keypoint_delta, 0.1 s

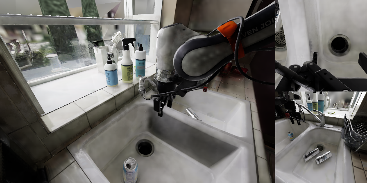R 128 347 391, 7 100 -1, -70 5 -71, 75. Camera 400, 0 52 85, 100 0 0

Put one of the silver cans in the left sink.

R582493541516499487485501510
